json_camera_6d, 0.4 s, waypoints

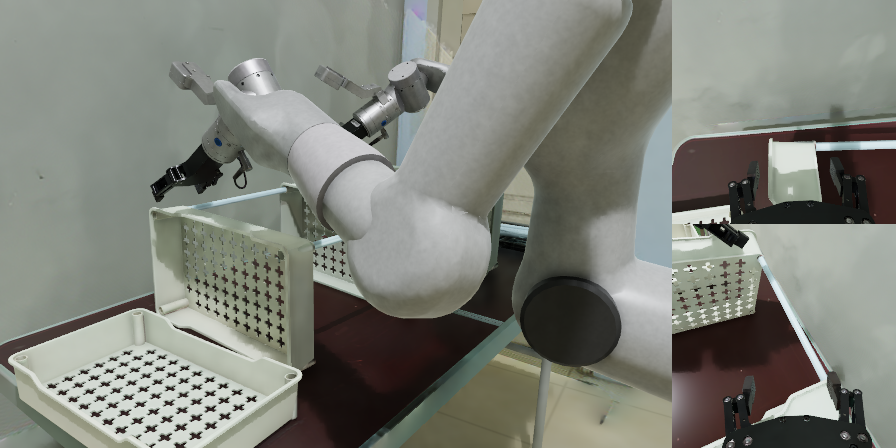R -59 -108 1049, -79 60 -5, -41 -48 78, 71. L -251 -57 883, -61 41 68, 66 -20 72, 71. Camera 411, 0 -96 -26
{"right": {"position": [-0.059, -0.108, 1.049], "rotation": [-0.448, -0.638, -0.626, -0.409, -0.476, 0.779], "gripper": 0.071}, "left": {"position": [-0.251, -0.057, 0.883], "rotation": [-0.436, -0.887, 0.153, 0.665, -0.203, 0.719], "gripper": 0.071}}

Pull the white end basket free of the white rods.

{"right": {"position": [-0.140, -0.081, 1.033], "rotation": [-0.327, -0.255, -0.910, -0.598, -0.690, 0.408], "gripper": 0.071}, "left": {"position": [-0.251, -0.057, 0.883], "rotation": [-0.434, -0.888, 0.153, 0.665, -0.201, 0.719], "gripper": 0.071}}
